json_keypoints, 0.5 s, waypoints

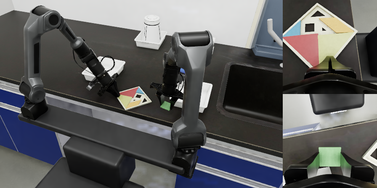R 250 -164 54, 3 4 -100, 16 99 4, 41. L 260 85 23, 2 -57 -82, -100 1 -3, 0. Camera -515 -365 730, 72 30 -62, 39 -92 0
{"right": {"points": [245.8, -168.2, 174.1, 244.7, -193.4, 52.9, 254.5, -133.7, 55.6]}, "left": {"points": [257.8, 153.0, 121.6, 250.2, 84.6, 22.8, 270.2, 84.5, 23.4]}}

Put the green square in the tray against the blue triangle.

{"right": {"points": [271.9, -89.7, 187.0, 273.3, -112.8, 65.9, 274.7, -56.6, 68.3]}, "left": {"points": [259.8, 154.5, 119.1, 253.7, 85.6, 20.5, 273.7, 85.6, 21.3]}}
